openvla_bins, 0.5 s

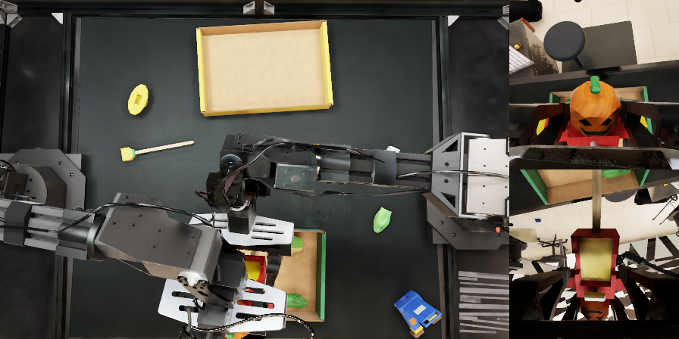R -18 176 569, 3 87 50, 98 7 -18, 64. L -25 209 530, 11 61 78, -98 -5 17, 42. Camera 847, 0 -7 -100

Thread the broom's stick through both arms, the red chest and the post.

129 128 128 128 126 128 144 128 128 128 128 127 128 107
